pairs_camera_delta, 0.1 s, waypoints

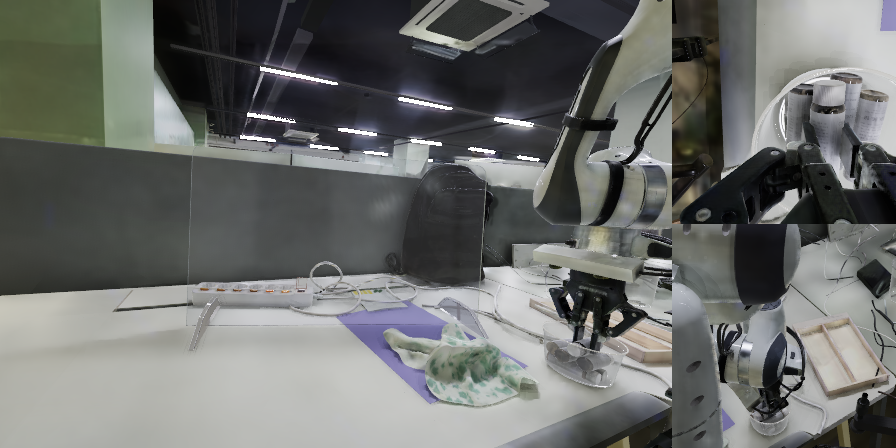R 464 220 511, -6 99 10, -41 -12 91, 22. Camera 308, 6 -99 -11

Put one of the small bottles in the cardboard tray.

position x=+5 y=-48 z=-3 rotation rx=+0.1 ry=+0.9 rz=-0.1 grip=-22
